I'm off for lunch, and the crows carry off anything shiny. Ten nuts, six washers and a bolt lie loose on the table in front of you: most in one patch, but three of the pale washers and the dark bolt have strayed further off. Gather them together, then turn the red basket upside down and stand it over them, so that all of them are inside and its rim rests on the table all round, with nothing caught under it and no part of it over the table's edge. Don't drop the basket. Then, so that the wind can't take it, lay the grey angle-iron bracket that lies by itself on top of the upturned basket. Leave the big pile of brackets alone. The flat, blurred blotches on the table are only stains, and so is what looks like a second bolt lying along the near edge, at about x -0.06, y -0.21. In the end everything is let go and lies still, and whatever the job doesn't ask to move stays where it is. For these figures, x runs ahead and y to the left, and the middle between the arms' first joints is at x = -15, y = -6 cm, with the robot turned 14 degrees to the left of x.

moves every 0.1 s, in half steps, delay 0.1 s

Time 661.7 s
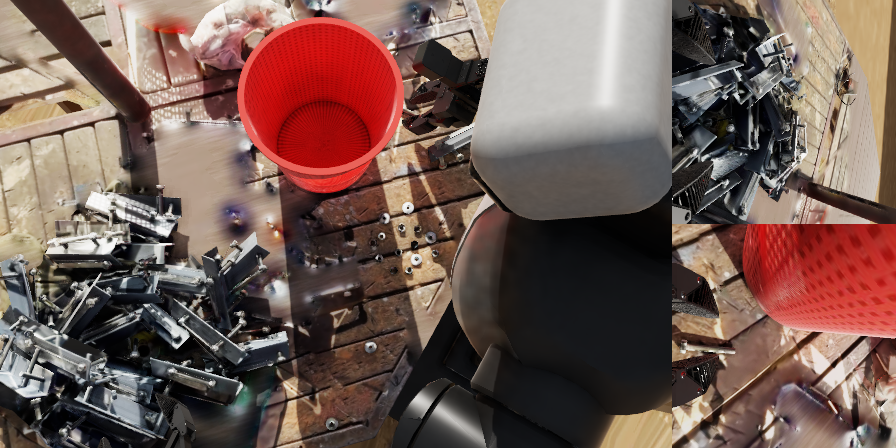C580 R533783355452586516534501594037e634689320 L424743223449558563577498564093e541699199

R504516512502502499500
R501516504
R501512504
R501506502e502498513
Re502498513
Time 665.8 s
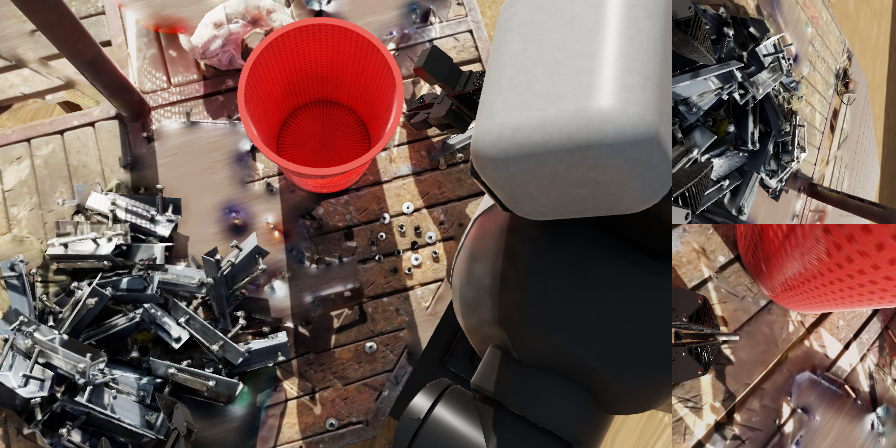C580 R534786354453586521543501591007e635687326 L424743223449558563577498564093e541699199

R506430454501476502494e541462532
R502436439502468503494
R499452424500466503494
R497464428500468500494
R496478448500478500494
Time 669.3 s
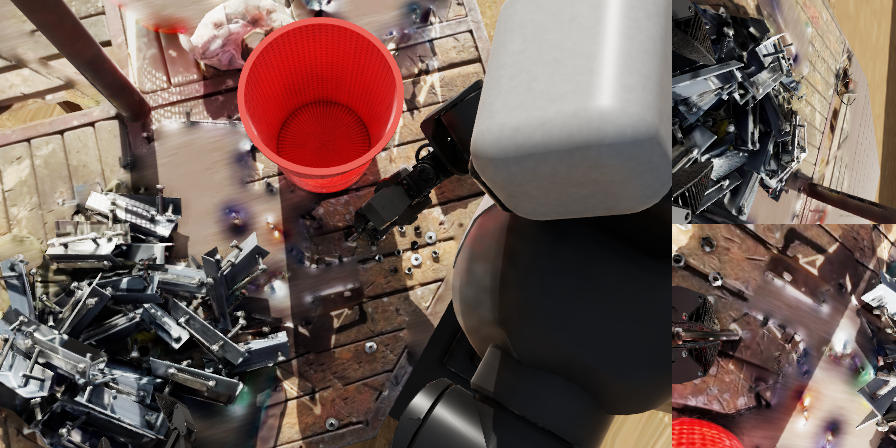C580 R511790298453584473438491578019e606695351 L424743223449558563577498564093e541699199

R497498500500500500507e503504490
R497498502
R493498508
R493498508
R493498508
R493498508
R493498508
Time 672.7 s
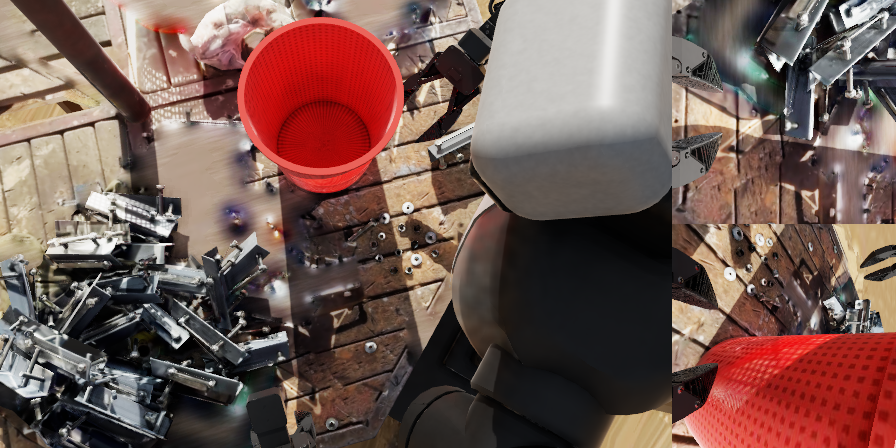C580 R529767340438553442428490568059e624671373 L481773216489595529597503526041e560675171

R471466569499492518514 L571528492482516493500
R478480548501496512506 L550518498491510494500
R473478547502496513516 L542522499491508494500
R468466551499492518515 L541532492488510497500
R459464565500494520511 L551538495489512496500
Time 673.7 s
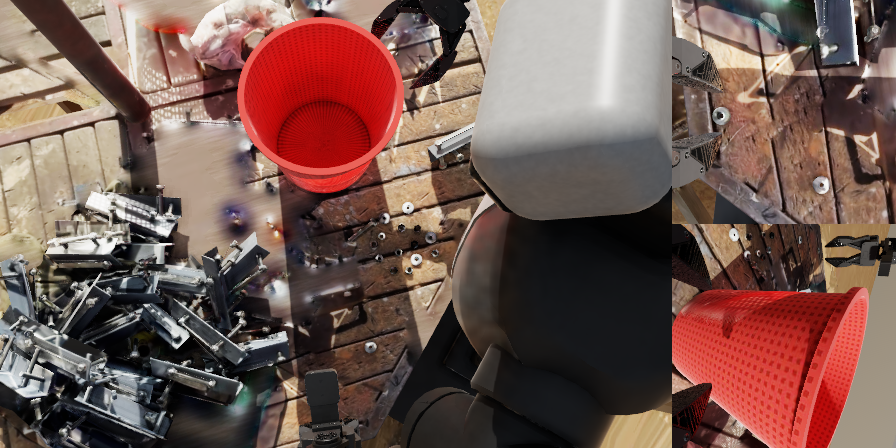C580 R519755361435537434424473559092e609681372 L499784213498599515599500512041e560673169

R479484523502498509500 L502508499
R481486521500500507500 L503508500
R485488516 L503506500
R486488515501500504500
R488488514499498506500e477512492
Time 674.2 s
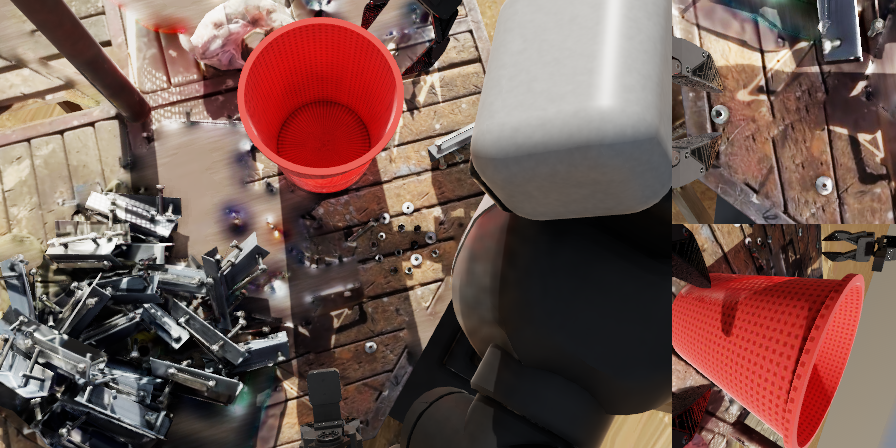C580 R516753365435535433424469557092e602683371 L499786213498599514599500512041e560674169

R485490513499500506500e476512491
R483488515502502506500
R490490513
R493494508
R495496504
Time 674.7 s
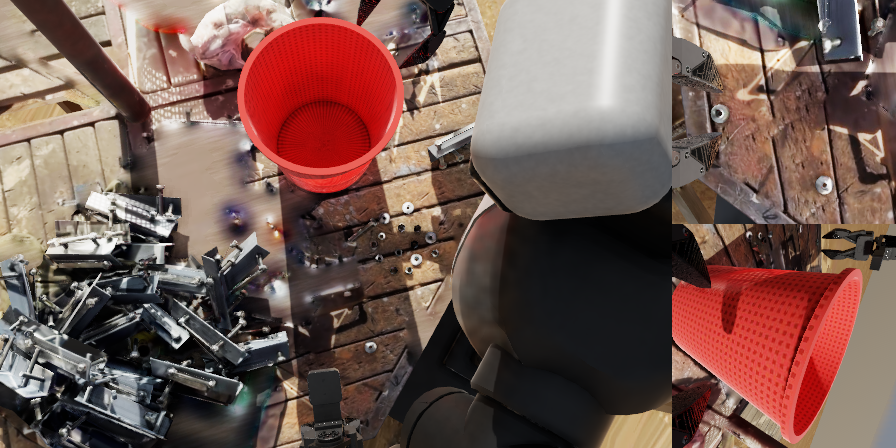C580 R514751367434533433425467557092e599684371 L499786213498599514599500512041e560674169

R496494501
R497494502
R498498504e492502499
R501500504e490504497
hold
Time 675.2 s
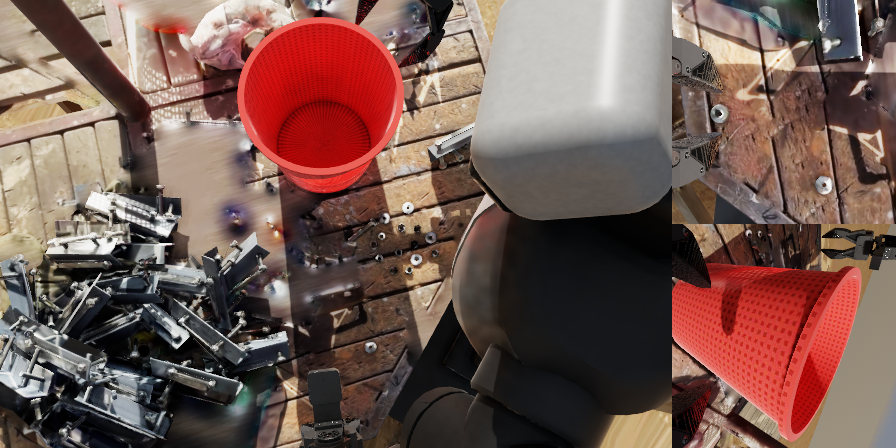C580 R514751367434533433425466557092e599684371 L499786213498599514599500512041e560674169

hold
hold
hold
L500504500
L499510498
L499508498
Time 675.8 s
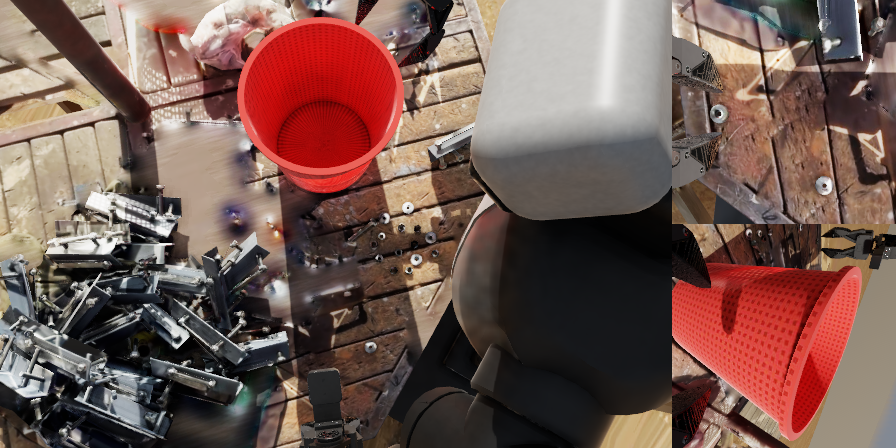C580 R514751367434533433425466557092e599685370 L499787213498599514599500512041e560674170

L500508497
L502510499
L502510499
L500508500
L499510498
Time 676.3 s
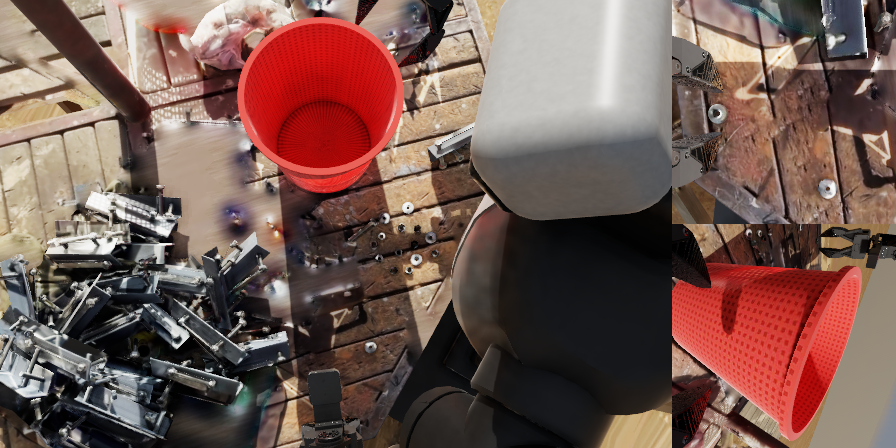C580 R514751367434533433425466557092e599685370 L499789213498599514599500512041e560675170

L499508498
L500506497
L502504499
L502504499
L500504500
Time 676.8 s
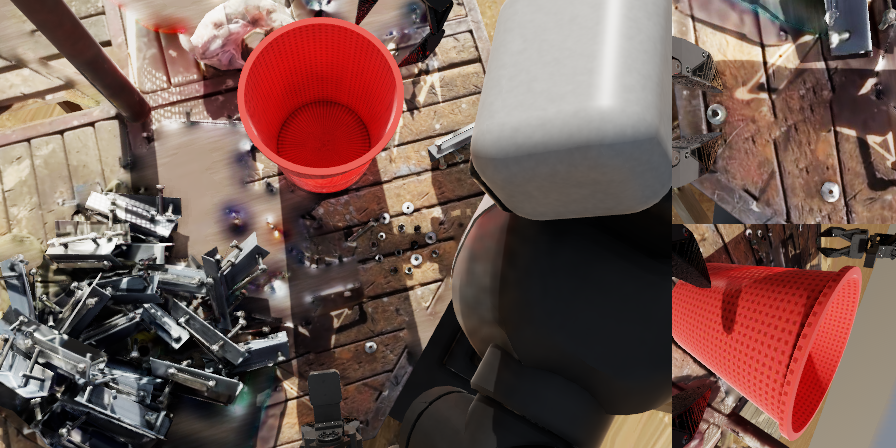C580 R514751367434533433425466557092e599685370 L500790212498599514599500512041e559675170

L499504498
L500504497
L500504497
L500504497
L500500500
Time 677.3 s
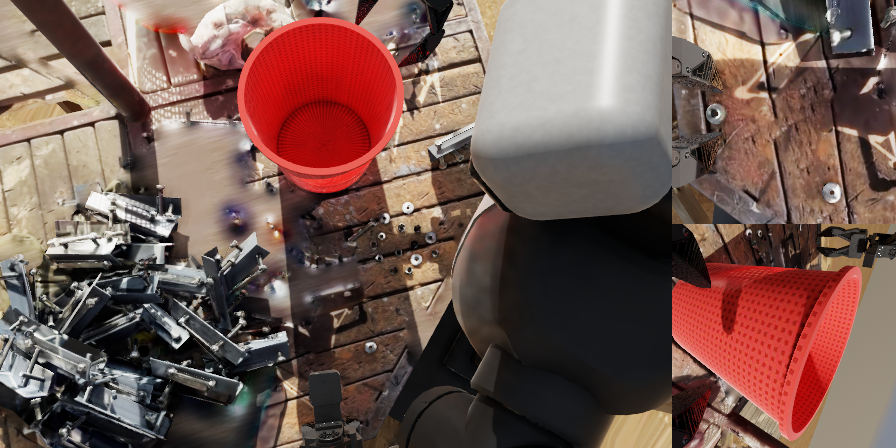C580 R514751367434533433425466557092e599685370 L500791212498599514599500512041e559676171

hold
L500498500
L500496500
hold
L502498499500500500491
L502500499500500500491
L500500500500500500474
L499498498500500500478
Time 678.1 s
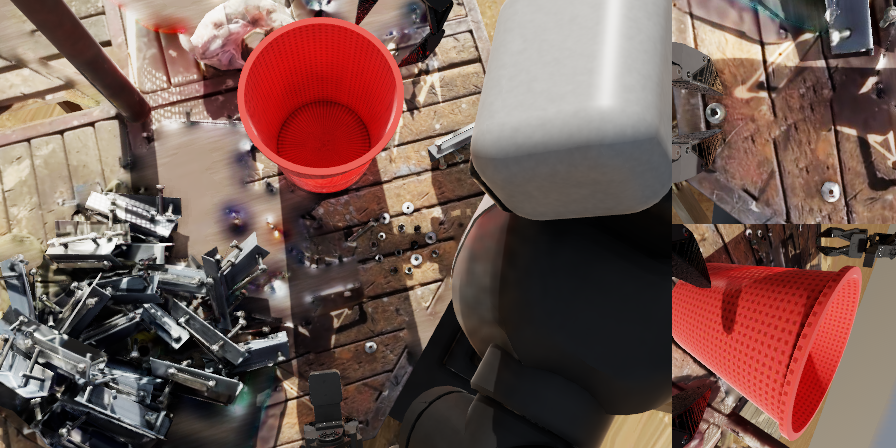C580 R514751367434533433425466557092e599685370 L500791213498599515599500512029e559676171

L498498497500500500484
L498498497500500500493
L499498496498500501492
L499498496498500501492
L500484500
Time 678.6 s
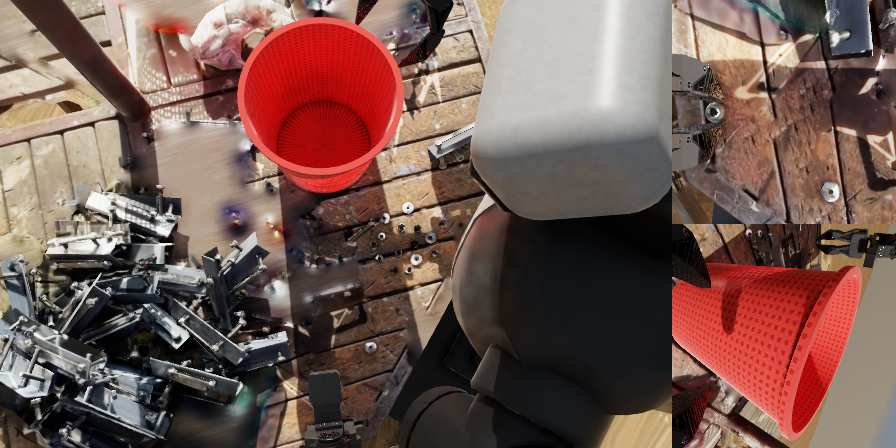C580 R514751367434533433425466557092e599685370 L500791212498599514599500512021e559675170

L501470504500502500490
L507460527502510499490
L512454546503518498490
L519470566506522498490
L519486570504524499490
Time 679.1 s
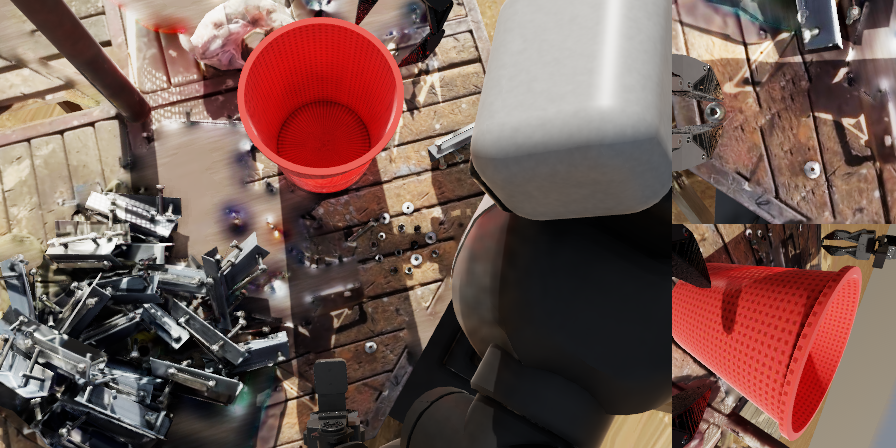C580 R514751367434533433425466557092e599685370 L502782220501599516600499502021e558674169

L523494575503524498490
L512494550504514499490
L514496549504514499490
L517498560503520500490
L522498573504524499490
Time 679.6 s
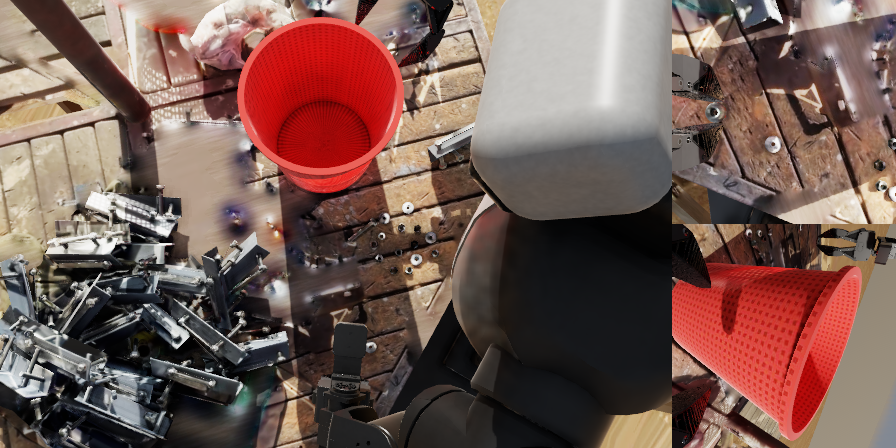C580 R514751367434533433425466557092e599685370 L506782236504598519599498485021e553678170

L516498548503516498490
L514500547502516499490
L517500557502520499490
L525500571504522499490
L514500547503516500490
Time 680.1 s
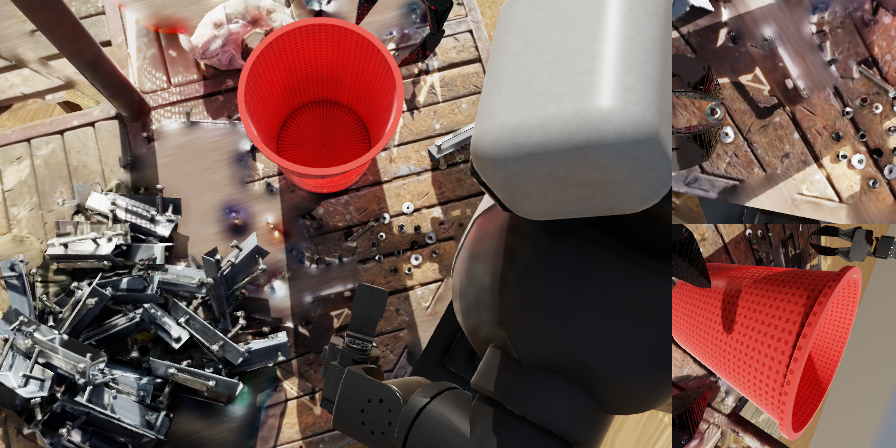C580 R514751367434533433425466557092e599685370 L511781250508598520595498469021e548684175

L518500549502516499490
L518500559502520499490
L526500573504522499490
L516500548503516500490
L518502544502516499490
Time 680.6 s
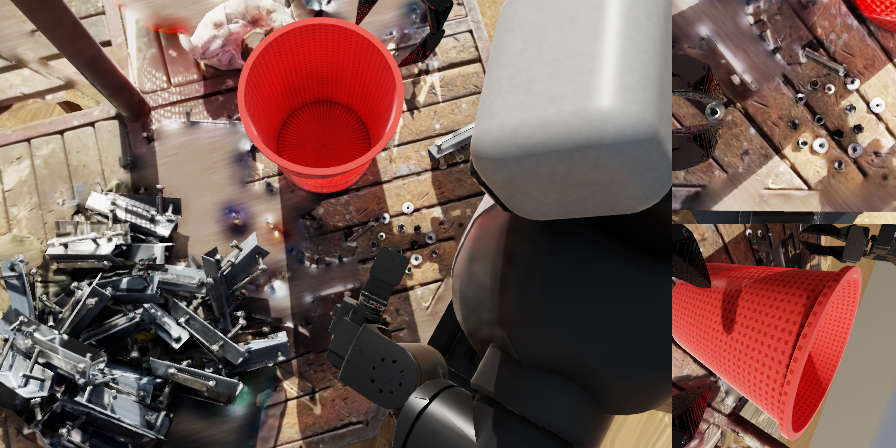C580 R514751367434533433425466557092e599685370 L516781264512597521589499454021e544690182

L516506548502516499490
L518504551503516500490
L511504539501512502490
L510512527502510499490
L506516518500506500490
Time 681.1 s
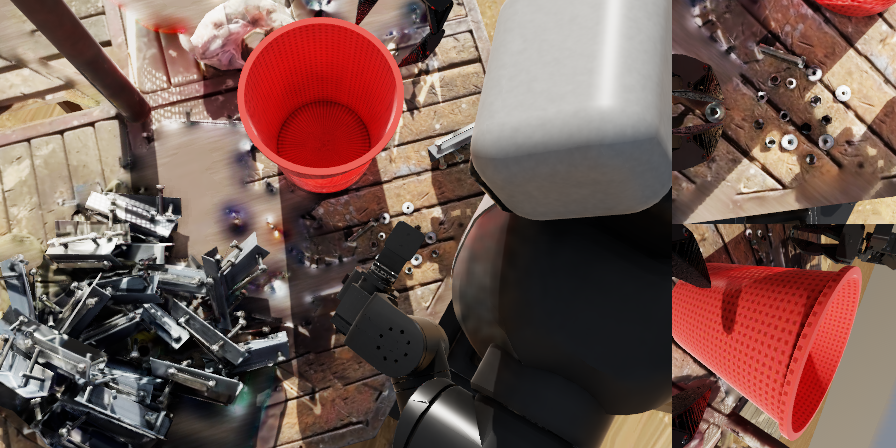C580 R514751367434533433425466557092e599685370 L519783275515597521582499443021e541694188

L503518510500504500490
L503514510
L499512506
L501506504500502500490
L501508502
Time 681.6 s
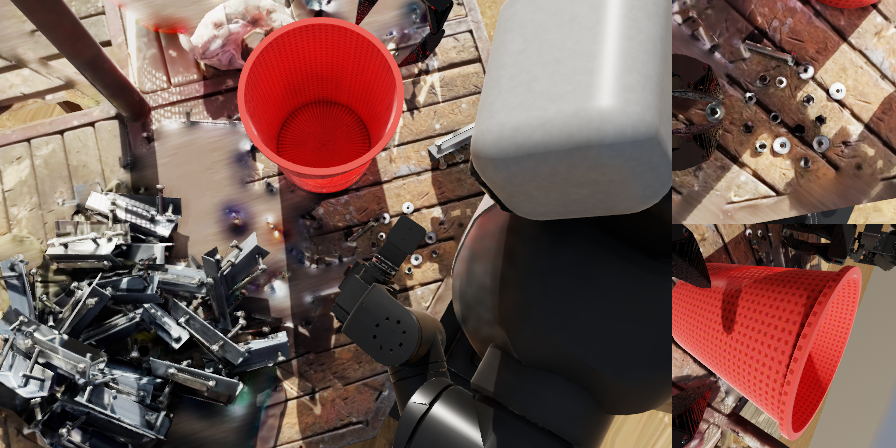C580 R514751367434533433425466557092e599685370 L520786277516597521581499442021e540696190

L500512500
L502512499
L500508500
L500504500500500500514
L499500498500500500512
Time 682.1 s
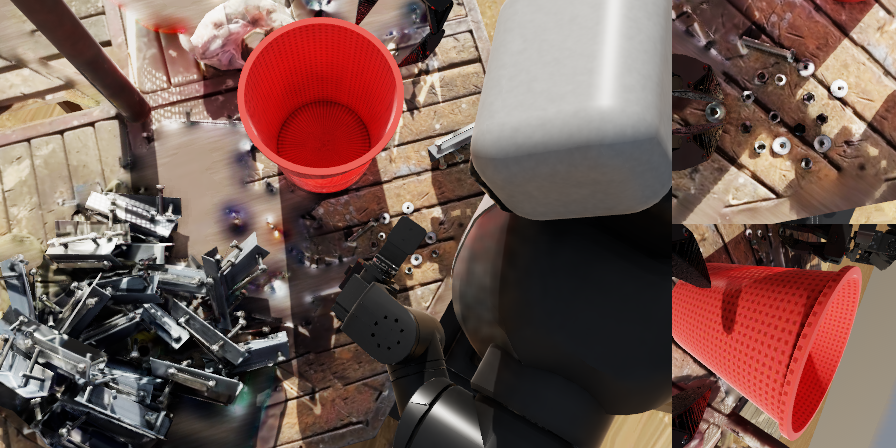C580 R514751367434533433425466557092e599685370 L520789277516597521581499441022e540696191

L499500498500500500509
hold
hold
hold
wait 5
L500488497
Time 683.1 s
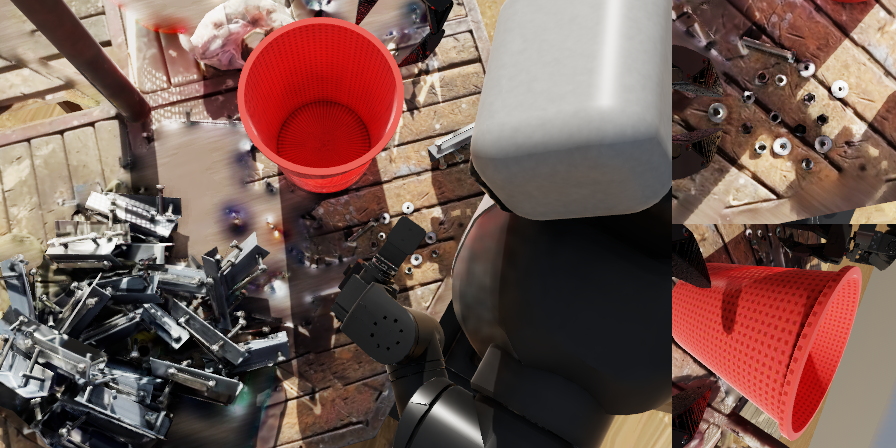C580 R514751367434533433425466557092e599685370 L520789277516597521581499441031e540695190

L501474494
L497466470497502502500
L495466446495502506500
L497480460495502504500
L500492456495502504507
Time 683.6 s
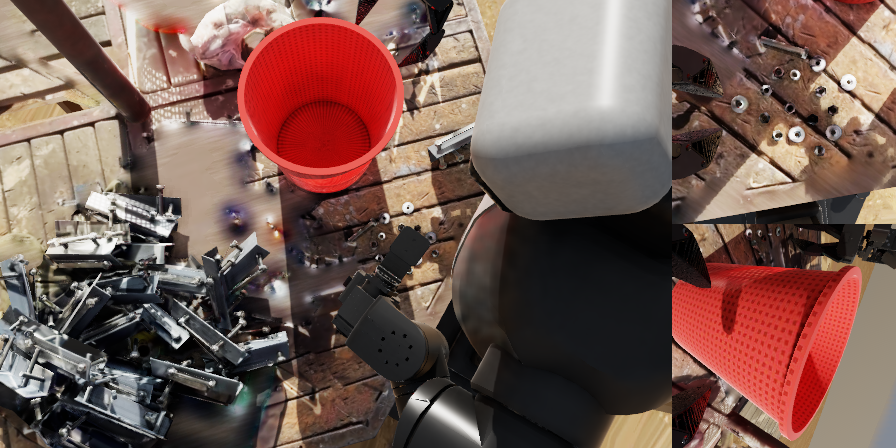C580 R514751367434533433425466557092e599685370 L519782269514597518580500440031e540692184

L492498439494502505507
L494500428492502506505
L496500454495502504500
L499502461497502502500
L496504461495502504500
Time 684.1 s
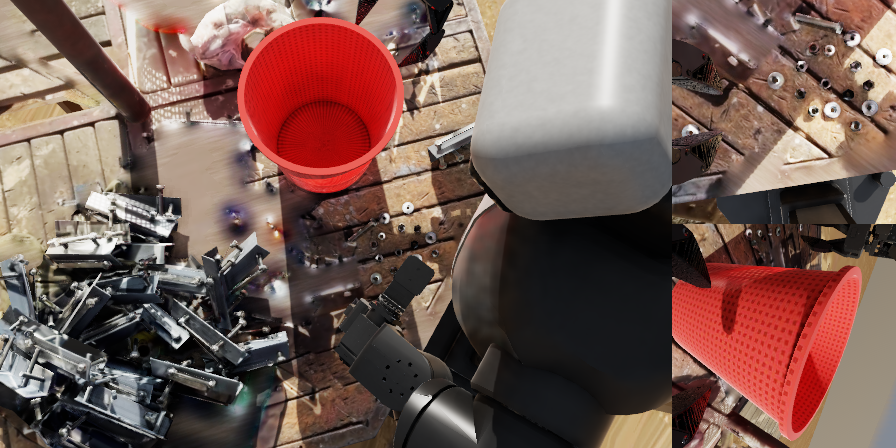C580 R514751367434533433425466557092e599685370 L518782256510599513579500439037e540687176

L499504461495502504500
L499502471
L499502476498502501500
L497502480
L498500487498500501500
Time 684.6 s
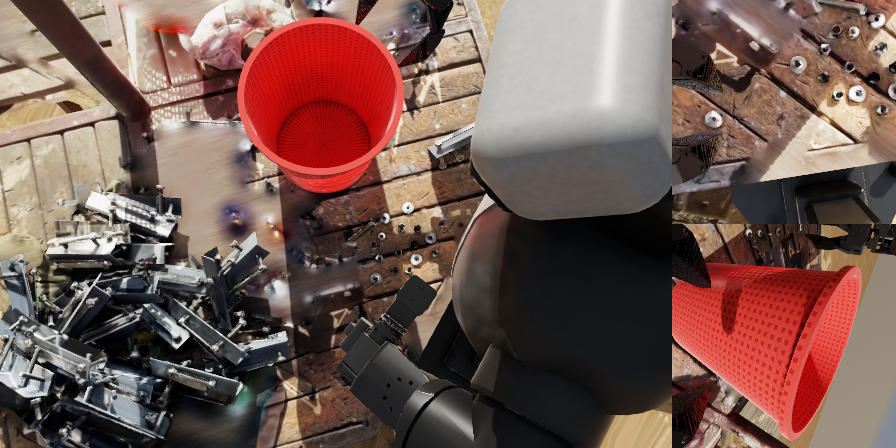C580 R514751367434533433425466557092e599685370 L518783249508599511578500438037e539683172

L497502490
L500504490498500501500
L499506488
L500508487498502501500
L499508488
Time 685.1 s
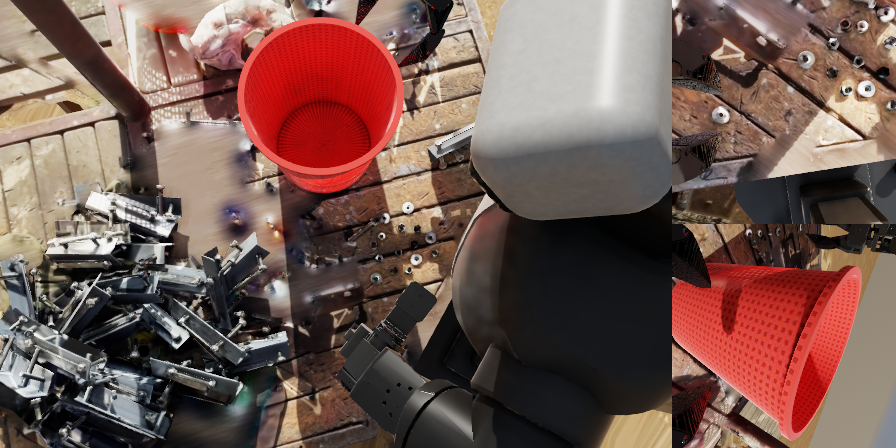C580 R514751367434533433425466557092e599685370 L517784246507599510578501437037e539682170

L500504493
hold
hold
hold
L502506499
L502512499
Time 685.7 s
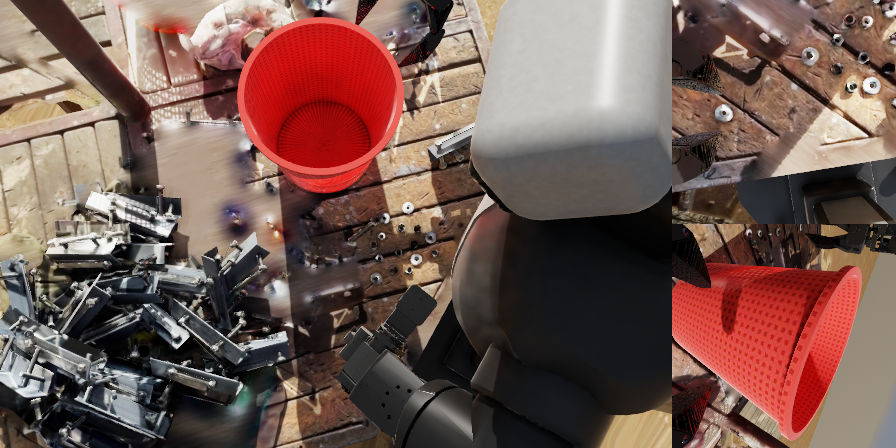C580 R514751367434533433425466557092e599685370 L517785245507599509578500437037e539681170

L503510500
L501508502
L502510503
L501510502
L502510503
